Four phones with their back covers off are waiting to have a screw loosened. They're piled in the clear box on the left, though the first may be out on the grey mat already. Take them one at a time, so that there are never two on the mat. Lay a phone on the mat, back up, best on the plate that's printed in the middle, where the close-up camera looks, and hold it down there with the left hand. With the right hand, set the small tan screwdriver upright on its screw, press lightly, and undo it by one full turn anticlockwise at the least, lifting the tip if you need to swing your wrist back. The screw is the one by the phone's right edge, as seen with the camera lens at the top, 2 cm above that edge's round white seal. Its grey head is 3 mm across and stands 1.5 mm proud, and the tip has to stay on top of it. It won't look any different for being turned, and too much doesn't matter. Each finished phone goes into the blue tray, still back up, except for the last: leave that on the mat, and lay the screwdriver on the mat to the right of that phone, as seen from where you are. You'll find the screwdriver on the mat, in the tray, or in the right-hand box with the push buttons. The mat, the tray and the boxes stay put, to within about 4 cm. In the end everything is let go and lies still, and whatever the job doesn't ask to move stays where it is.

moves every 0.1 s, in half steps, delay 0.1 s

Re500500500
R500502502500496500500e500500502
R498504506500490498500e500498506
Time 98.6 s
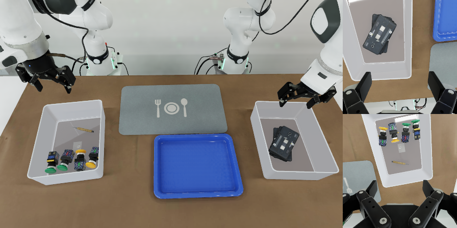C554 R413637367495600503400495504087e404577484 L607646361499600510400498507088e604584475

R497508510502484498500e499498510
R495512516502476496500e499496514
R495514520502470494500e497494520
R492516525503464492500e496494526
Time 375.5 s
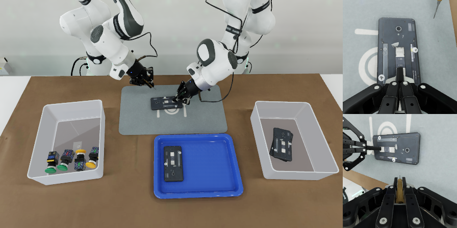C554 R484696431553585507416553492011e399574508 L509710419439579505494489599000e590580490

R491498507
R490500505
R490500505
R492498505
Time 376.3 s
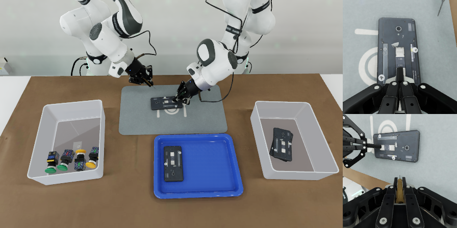C554 R483696432553584504416554491011e397574510 L509710419439579505494489599000e590580490

R502502496
R502502496
R502502496
R502502496
R502502496
R502502496
R502502496
R502502496
R502502496
R502502496
R502502496
R502502498
R502502498
R502504498
R502504498
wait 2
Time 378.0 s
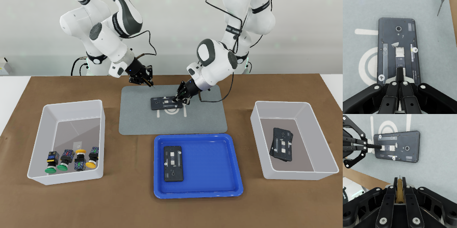C554 R483696432553584504416554492011e397574510 L509710419439579505494489599000e590580490

hold
hold
hold
hold
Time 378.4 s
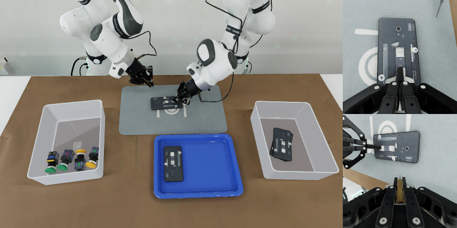C554 R483696431553585505416553492011e397574509 L509710419439579505494489599000e590580490

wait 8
Re498500502
R500498502502502500490e500500502
R502498500504504502490e502500500
R504500500508508505490e504500498
R506500500512512507490e506500496
R508502501513516509490e510500495
R508504503517518511490e515500493
R508508503519520515490e519500489
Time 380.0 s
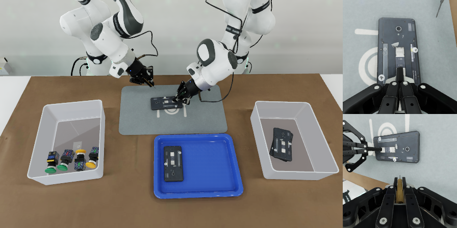C554 R485695431553585504415553500011e398574509 L509710419439579505494489599000e590580490

R506512500521522518490e521498486
R506512498523524520490e525498482
R506514498522526522490e528500480
R506514496524530524490e530500480
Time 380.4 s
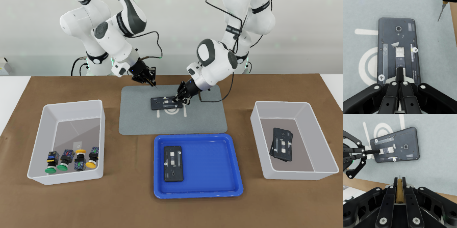C554 R486695432549587506413548515011e400574508 L509710419439579505494489599000e590580490

R506516496524532526490e530500478
R504516494524534526490e530500476
R504516494524536526490e530500476
R505516492522540528490e530500474
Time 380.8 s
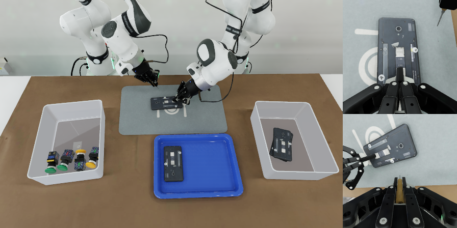C554 R488696432542590508414537535011e403574506 L509710419439579505494489599000e590580490

R505516492522542530490e530502474
R505516492520542530490e530502474
R505516492520544530490e530502472
R503516490518544529490e530502472
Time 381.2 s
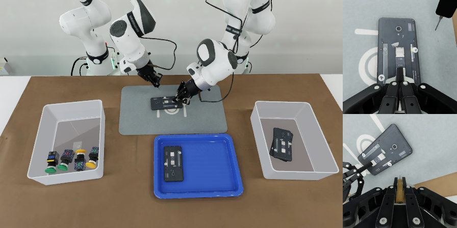C554 R490697431534594509420523556011e406574504 L509710419439579505494489599000e590580490

R503516488516546529490e528504472
R501516486514546529490e528504470
R501516486512548529490e526504470
R501516486510548529490e526504470
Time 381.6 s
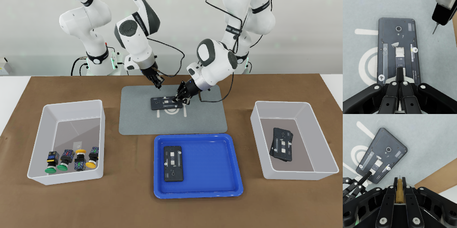C554 R492698431525596509434510574011e409575501 L509710419439579505494489599000e590580490

R501514484508548529490e526506472
R499514484506546529490e524506472
R499512482504546528490e524506472
R499512480502544526490e522506472
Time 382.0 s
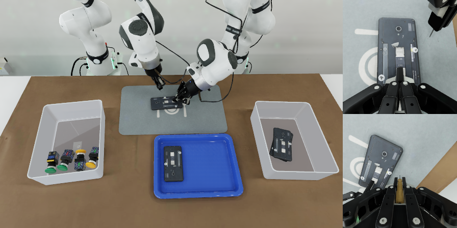C554 R493699430518598508450502587011e411575499 L509710419439579505494489599000e590580490

R499510480500544524490e520506473
R497510480498542522490e520506473
R497510480498540522490e518506475
R495508480496536522490e516506475
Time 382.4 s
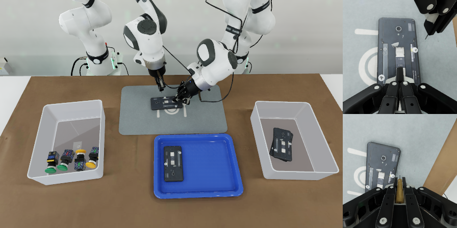C554 R495700428510599505473498596011e414576496 L509710419439579505494489599000e590580490

R495508480497534520490e516506477
R495506480497532518490e514506477
R495506482495528516490e514506479
R493506481495524516490e511504481
